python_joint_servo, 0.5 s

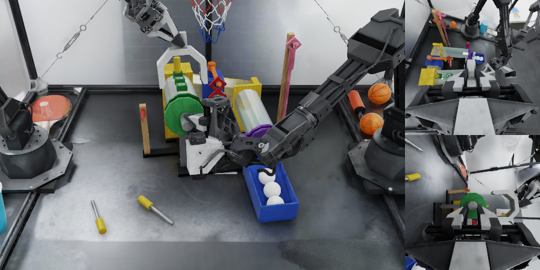R joints 33 23 6 -88 76 36, -90 48 221, 70 69 -17, 21 3 98, 22. L joints -1 -20 8 -1 56 -13, -9 66 372, -3 -72 -70, -97 -14 19, 16. Camera -830 7 729, 81 1 -59, 1 -100 0
right.servo_j([0.582, 0.408, 0.111, -1.532, 1.324, 0.630])
right.gripper.move(0.022)
left.servo_j([-0.022, -0.344, 0.137, -0.022, 0.980, -0.222])
left.gripper.move(0.016)

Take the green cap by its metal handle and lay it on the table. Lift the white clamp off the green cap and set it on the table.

right.servo_j([0.577, 0.407, 0.110, -1.531, 1.328, 0.629])
right.gripper.move(0.000)
left.servo_j([-0.011, -0.335, 0.126, -0.041, 0.979, -0.217])
left.gripper.move(0.000)
